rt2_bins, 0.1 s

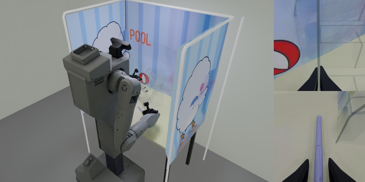R 376 -48 22, 31 80 -51, 93 -36 0, 29. L 649 221 159, 81 -47 -34, -50 -87 1, 4. Camera -836 -994 1319, 63 54 -56, 65 -76 0

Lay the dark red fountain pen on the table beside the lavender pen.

0 128 128 133 126 127 128 170 128 128 128 128 128 128 255
